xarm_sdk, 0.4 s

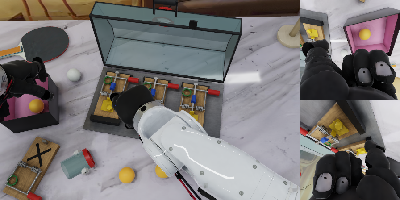R 465 75 67, 9 17 -98, -98 -15 -12, 40, tips -61 -106 192, -50 -156 204, -50 -116 104, -25 -109 113, -14 -107 107. L 494 293 127, 2 -46 -89, 83 50 -24, 56, tips -35 102 214, -19 165 217, -23 116 122, -2 109 119, 11 106 111. Camera 158 -5 698, 47 4 -88, 2 -100 -4
right.set_servo_cartesian([465.2, 75.4, 66.6, -173.1, 9.0, -80.1])
right.set_gripper_position(357)
right.move_thumb(-61.4, -105.8, 191.6)
right.move_index(-50.1, -156.1, 204.0)
right.move_middle(-49.7, -115.7, 103.7)
right.move_ring(-25.4, -108.5, 112.8)
right.move_little(-14.1, -106.5, 107.5)
left.set_servo_cartesian([494.0, 292.7, 127.2, -165.1, 23.2, 126.8])
left.set_gripper_position(500)
left.move_thumb(-35.0, 102.4, 213.5)
left.move_index(-19.3, 164.9, 216.7)
left.move_middle(-23.3, 116.2, 121.6)
left.move_ring(-2.4, 109.4, 119.2)
left.move_little(11.2, 106.1, 111.3)

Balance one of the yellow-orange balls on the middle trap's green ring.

right.set_servo_cartesian([415.2, 70.7, 68.4, -175.0, 5.3, -73.4])
right.set_gripper_position(455)
right.move_thumb(-64.4, -102.7, 192.0)
right.move_index(-53.2, -160.6, 205.4)
right.move_middle(-49.8, -115.8, 103.6)
right.move_ring(-25.4, -108.6, 112.7)
left.set_servo_cartesian([492.5, 321.5, 124.7, -167.3, 19.3, 132.0])
left.set_gripper_position(493)
left.move_little(11.2, 106.1, 111.4)
